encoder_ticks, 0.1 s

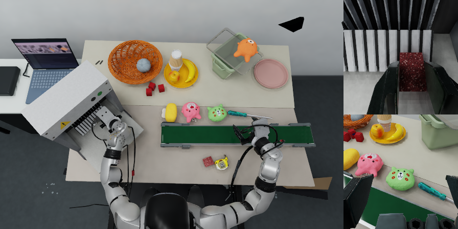R joints -29 -67 -27 4 39 57 46, 351 -293 226, 84 34 -43, 38 -93 -1, 82. L joints -61 42 -23 29 -78 27 70, 423 306 114, 58 64 -51, 74 -67 -1, 25. Camera 79 -5 1034, 36 0 -93, 0 -100 0
1722,1284,1742,2094,2488,2698,2574,82,1351,2527,1786,2373,1159,2360,2845,25

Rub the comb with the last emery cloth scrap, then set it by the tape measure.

1722,1284,1742,2094,2488,2698,2574,82,1448,2613,1834,2236,1100,2388,2877,0
